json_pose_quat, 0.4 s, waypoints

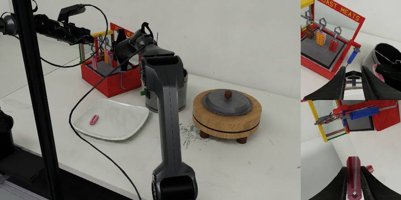R 415 146 229, 40 78 -48, -42 -31 -85, 17. L 380 230 279, 86 -18 -48, -2 -95 32, 21. Camera -546 -541 711, 76 42 -50, 49 -87 0
{"right": {"position": [0.415, 0.146, 0.229], "rotation": [0.506, -0.808, 0.295, -0.060], "gripper": 0.017}, "left": {"position": [0.380, 0.230, 0.279], "rotation": [0.147, 0.858, 0.069, 0.487], "gripper": 0.021}}

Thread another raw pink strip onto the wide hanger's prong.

{"right": {"position": [0.410, 0.158, 0.225], "rotation": [0.505, -0.809, 0.294, -0.059], "gripper": 0.000}, "left": {"rotation": [0.147, 0.860, 0.071, 0.484], "gripper": 0.000}}
